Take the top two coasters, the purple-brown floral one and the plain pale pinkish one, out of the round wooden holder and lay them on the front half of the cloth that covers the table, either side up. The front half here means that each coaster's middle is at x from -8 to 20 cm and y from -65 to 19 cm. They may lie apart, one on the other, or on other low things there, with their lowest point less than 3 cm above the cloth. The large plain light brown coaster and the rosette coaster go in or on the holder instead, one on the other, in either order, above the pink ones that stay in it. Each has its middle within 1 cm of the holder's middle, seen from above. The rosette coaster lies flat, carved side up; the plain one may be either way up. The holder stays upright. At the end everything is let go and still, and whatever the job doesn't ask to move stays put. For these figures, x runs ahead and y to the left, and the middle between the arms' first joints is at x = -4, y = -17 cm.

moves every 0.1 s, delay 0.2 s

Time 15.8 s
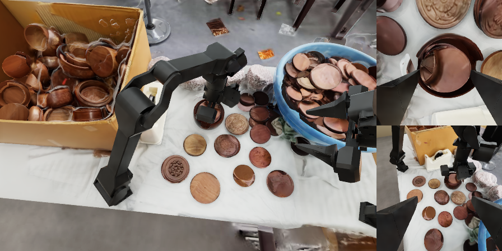C563 R561594295431563536546500589087 L519653342500600500468500405079

L501493501
L500497500
hold
hold
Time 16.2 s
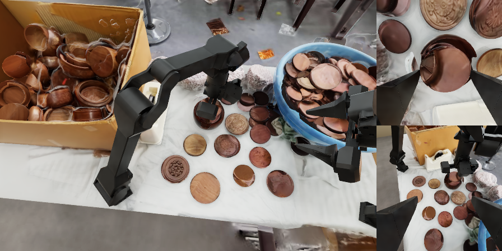C563 R561594295431563536546500589087 L519647342500600500468500405079

hold
L504499494500499500490
L507499486
L513499470499497500490
L517500459499496500490
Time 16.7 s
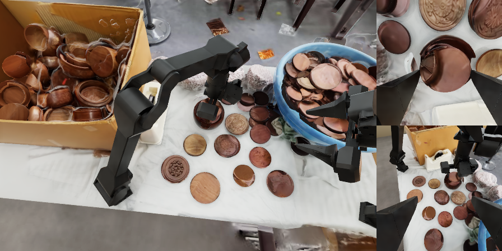C563 R561594295431563536546500589087 L520647341500600500468500405079

L521501451499495500490
L522501449500495500490
L519506457500496500490
L515512466500497500490
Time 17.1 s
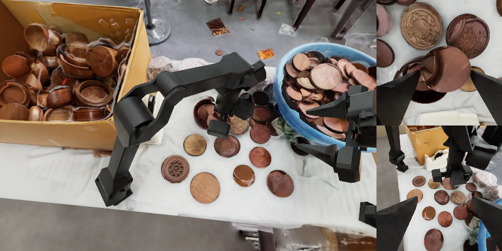C563 R561594295431563536546500589087 L527647324500600499473499404078

L509523479
L506529486
L503525493
L502517497
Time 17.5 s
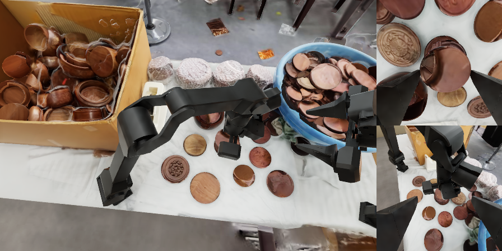C563 R561594295431563536546500589087 L533651312500600500476500403078

L501508500500500500514
L500503500500500500509
L500500500500500500507
hold
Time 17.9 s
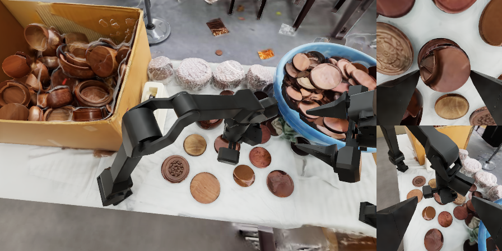C563 R561594295431563536546500589087 L533659310500600500476500403084

hold
hold
hold
hold
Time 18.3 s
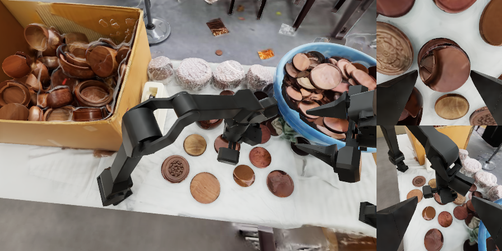C563 R561594295431563536546500589087 L533659310500600500476500403086

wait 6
R497506498500499499495 L500495500
R494511496499498497495 L499489500
R488524491498495493487 L498484498
R483533487498492491492 L496482496500499499500
R479542484497491489480 L490488490499498496489
R476545483497490488492 L483496484499497495489
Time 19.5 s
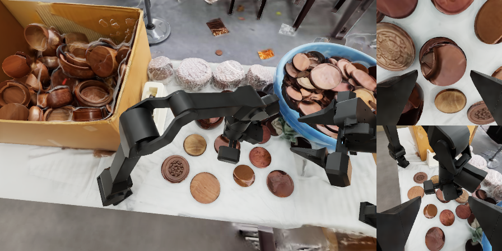C563 R558600292434568532542499591070 L533655310500600500476500403086

R475547482497490488477 L475502475498496492481
R476547482497489488494 L470503469498495490488
R476547482496489488476 L467503466498494489475
R476547481496490487495 L466502466498494490492
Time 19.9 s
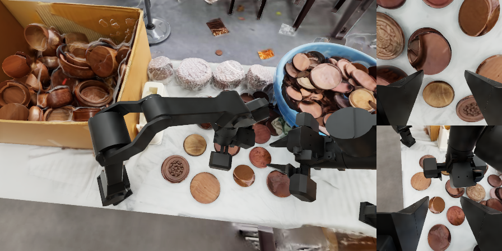C563 R549618286442579521529496596041 L525653303509600499481501402058

R475546482497490488477 L465504466498494490477
R476546482497490488494 L465507466498494490495
R477546484497490489485 L468510469498495491489
R478544486497492491500 L471513471498496492505
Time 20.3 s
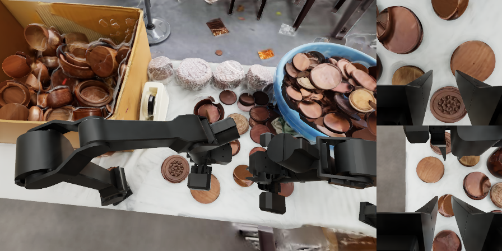C563 R539637278455589509515497599012 L511653289523597498490501401027

R484541492498495495492 L477512477499497494500
R488536497 L481512481499497495500
R492525500 L487508488499498497500
R495518500 L491506491500499498500
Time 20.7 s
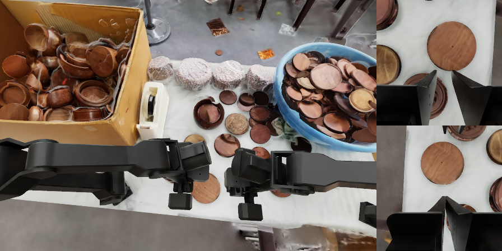C563 R532654274464593502505500600000 L501657278533594498495500400024

R498507500 L497502496
R500503499 L498501498
L500500500
hold
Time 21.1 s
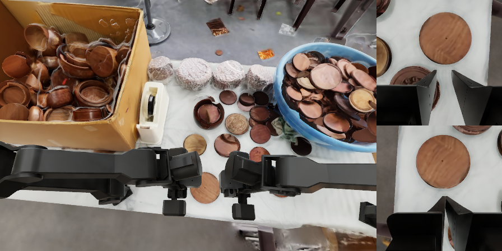C563 R530660274464593502505500600000 L498659276536593499497500400024

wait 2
R497503500 L501505498
R495507500 L503509496499501500500
R495509500 L504510497
R497510500 L503510499
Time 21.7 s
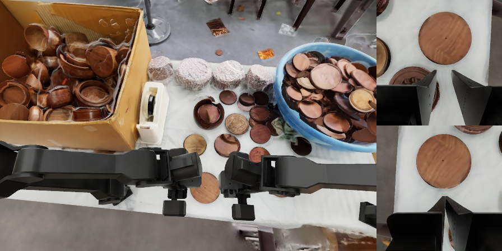C563 R530661273464593502505500600000 L498660275536593499496500400024

R497507501 L502508500
R497506500 L501506500
R496503500 L501503500
R494501500
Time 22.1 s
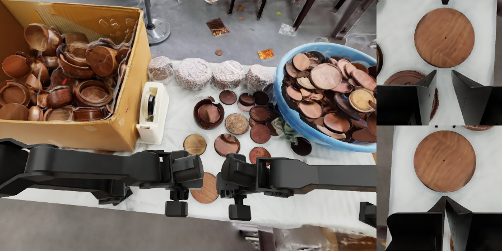C563 R529664273464593502505500600000 L499664275536593498496499400024

R493501500
R493501500
R494500500
R495501500
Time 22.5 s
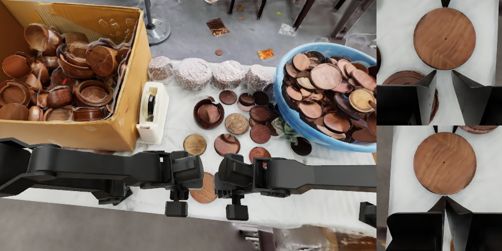C563 R527665274464593502505500600000 L499664275536593498496499400024

R496500500
R496500500 L501499500
R496499500 L501498500
R496498500 L501496500
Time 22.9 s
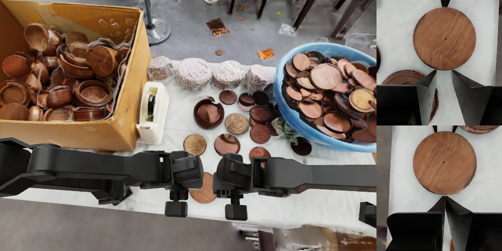C563 R527665274465594502505500600000 L499665275536593498496499400024

R496495500 L502493500
R496492500 L504491500
R497489501 L504489500
R497487500 L504488500
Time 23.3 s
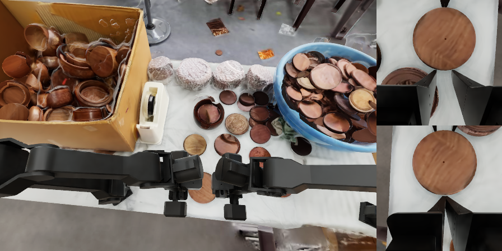C563 R526664274466594502505500600000 L498664275534594498496499400024

R497487500 L504488500
R497489500 L504489501
R497492500 L503493500
R496495500 L503496500
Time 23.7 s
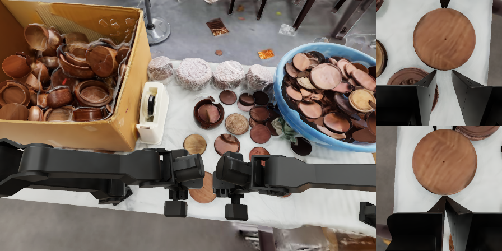C563 R526661274466594502505500600000 L498660275534594498496499400024

R496497500 L503498500
R497497500 L503498500
R497497500 L503498500
R497497500 L503498500
R497497500 L503498501
R496497500 L503498500
R497493505501501501500 L503494506
R497490510 L503491512501501498500
R498482522500503502500 L504483525501503498500
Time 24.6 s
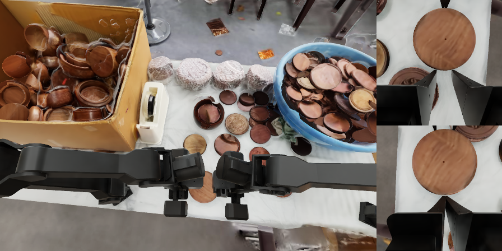C563 R526660274466594502505500600000 L498659275534594498497499400024

R498477531500504502500 L505477535501505498500
R498474539500505502500 L506474544501506498500
R499475543501505502500 L505476548502506499500
R499480547501506502500 L506481553501507499500
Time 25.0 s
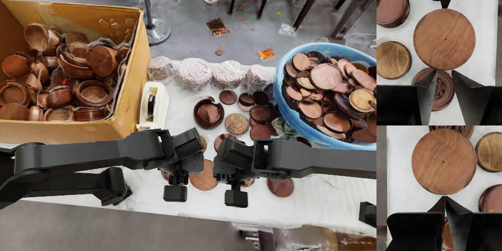C563 R527655282466594504510500600000 L499654284534594497494499400024

R499485549501506502500 L506486555501507499500
R498491547500506502500 L506491553501507499500
R498494547500506502500 L506494552501507499500
R498496540501505502500 L506496544500506499500
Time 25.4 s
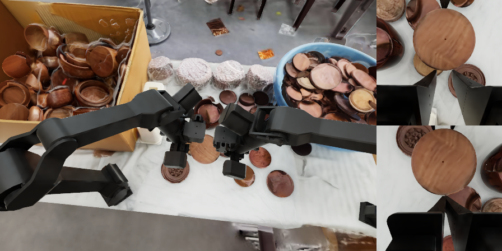C563 R528648302466594507519499598000 L500647307533594495484500401024

R498496533501504502500 L506497537500506498500
R497497521 L505498524500504498500
R497496515501501502500 L504498516
R497497506 L504498506
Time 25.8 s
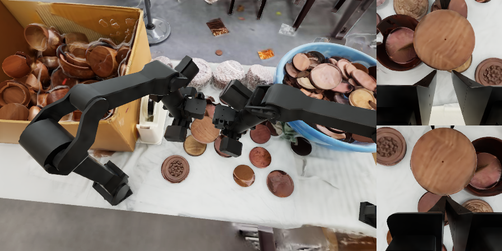C563 R528648317467594510526499596000 L501647323533594492477500403024

R496497502 L504498501
R496498500 L502499499
R496497500 L503499499
R497497500 L503499499
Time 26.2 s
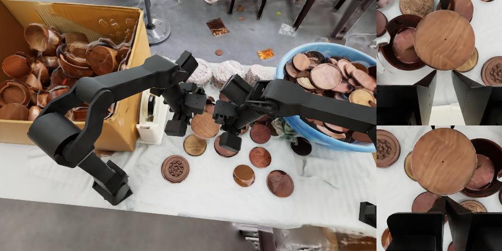C563 R528648320466594510527499596000 L501647326533594492477500403024

R497497500 L504499499
R497497500 L503499499
R496497499 L503499500
R496497499 L503499499
R496496500 L503499499
R498497508 L505499507
R500498515 L507500515
R504498528501500503500 L510501528
R506498536501500504500 L512501536
R505500533501500504500 L511502533
R502501525501499503500 L510504524
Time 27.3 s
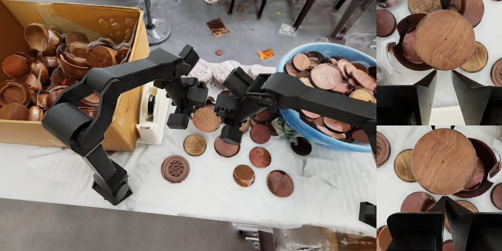C563 R530649328466593511528499596000 L503647334534594491477500403024

R499504511 L507508512
R497507504 L505510504
R497506499 L502507499
R499501499 L500503499
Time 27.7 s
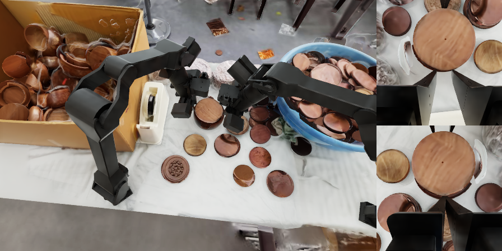C563 R533650337464592511528500596000 L505650343534594491477500403024

R500500498 L500501500
R501500498 L499501500
R502499498 L497500501
R504499499 L496500501501501500500
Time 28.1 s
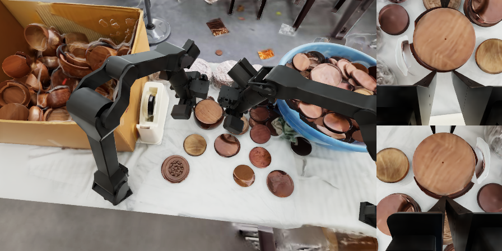C563 R533652336462592511527499596000 L505652343535593491476499403024

R502500499 L497499501
hold
hold
hold
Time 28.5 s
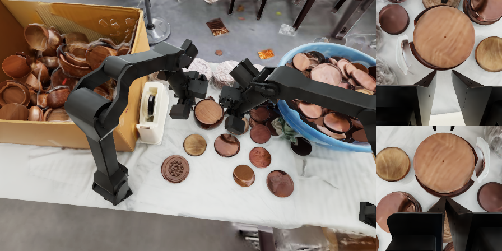C563 R533652336462592511527500596000 L504652343535593491475500403024

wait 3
R501493500 L500493500
R500487499 L500486500
R498487494500499500500 L498486493500498500500
R497488490500498501500 L495490484500497501500
R493494476500494500500 L491497468499494501500
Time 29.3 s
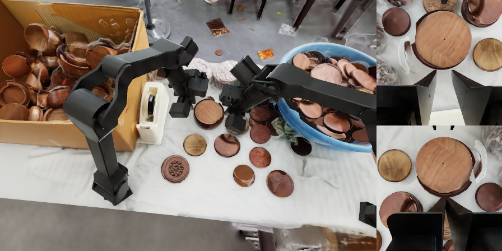C563 R533649335461592511527500596000 L504648343535593491475500403024

R491498467500492500500 L488500457499491501500
R489501456500489500500 L486502448499489501500
R487501451500488501500 L485502445500489501500
R486502448500487500500 L484502443500489501500
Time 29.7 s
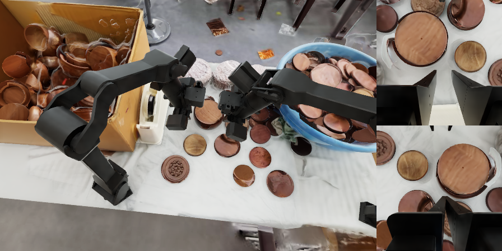C563 R530647325460592508518500598000 L500646329534594494484499401024

R486501448500487500500 L483502443500489502500
R482507455500488501500 L480505445499489502500
R476512461500489501500 L477509447499489501500
R470520473500491500500 L470517459499490501500
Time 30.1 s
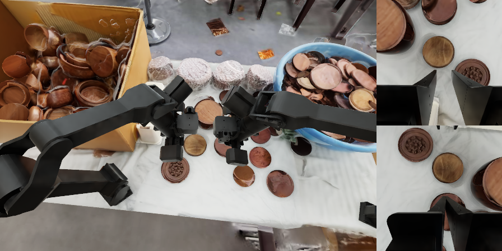C563 R526647307459591501503500600000 L495646309533594499497500400024

R468525481500492500500 L464525468499490501500
R471523488500493500500 L466525480500492501500
R475520492500495500500 L471523486500494501500
R483513496500497500500 L480516492500496501500
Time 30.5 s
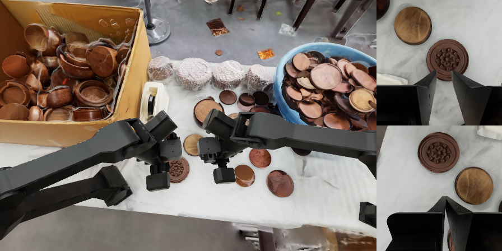C563 R513655295459591495488500599000 L482653291531595504513500401024

R489509497 L486511494
R495504498 L494505497
R498501499 L498502499
hold
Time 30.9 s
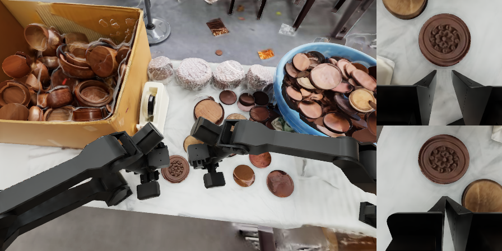C563 R507661293459591493484500599000 L474659287530595505518500402024

hold
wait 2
R498503501 L501504500
R496507501 L501508500
R497509501 L501510500
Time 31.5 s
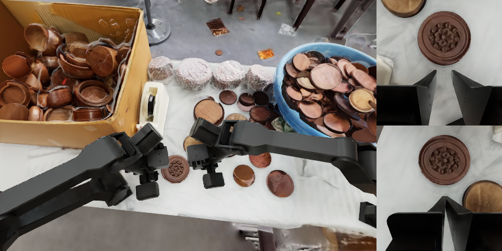C563 R507661293459591493484500599000 L474659287530595505517500402024

R498510501 L501510500
R499508499 L500508500
R499506500 L500506500
R499503500 L503504500
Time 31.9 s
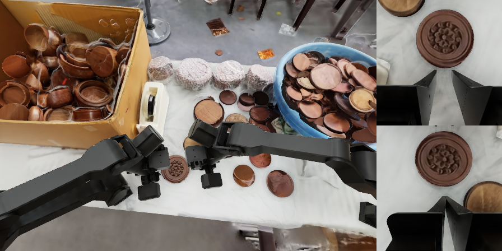C563 R506664293459591493484500599000 L475663287531595506517501402024

R498502499 L506502501
R498502499 L508501501
R498502499 L508500502
R496502498 L505499501
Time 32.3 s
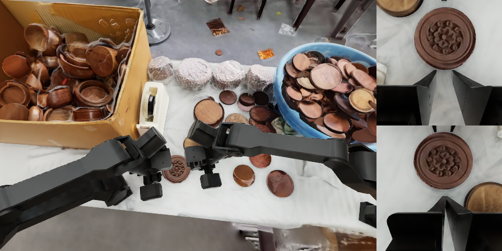C563 R505664293459591494484500599000 L476664287531595506517501402024

R495502499 L502499501
R496502498
R496502498
R497502499
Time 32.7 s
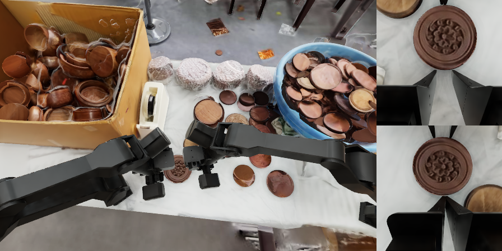C563 R504664293459591494484500599000 L477664287529596505518500402024

R497501498
R497500497 L501498500
R497499497 L502496501
R497497498 L503493501
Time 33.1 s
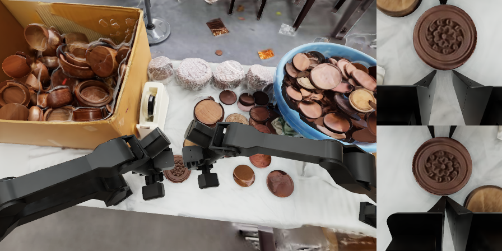C563 R504664293460591494485500599000 L477665287528596505518500402024

R498494498 L503491501
R498491498 L503489501
R498488498 L503489501
R497488498 L503490500
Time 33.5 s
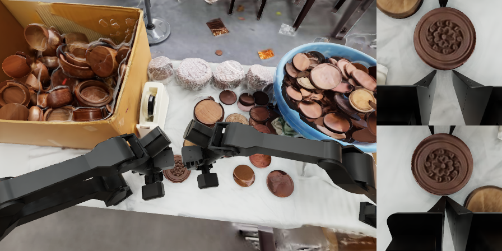C563 R504664293461592494485500599000 L477663287528596505518500402024

R497489498 L502490501
R497492498 L502493501
R497495498 L502497501
R497497497 L503498501
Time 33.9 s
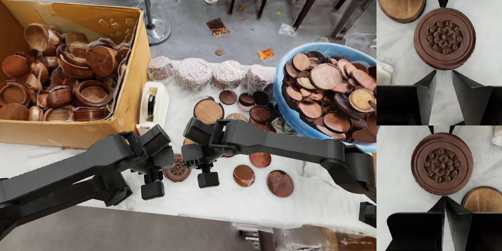C563 R504661293461592494485500599000 L477659287528596505518500402024

R498498498 L502499501
R498497498 L503498501
R498498498 L502499500
R497498497 L502498500
R497497498 L502499501
R497497499 L503499501
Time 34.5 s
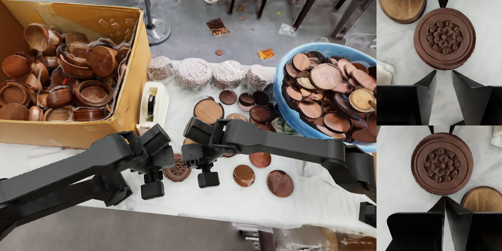C563 R504661293461592494485500599000 L477659287528596505518500402024

R497497498 L502499501
R497497498 L502499501
R497497498 L502499500
R503493498 L508494502
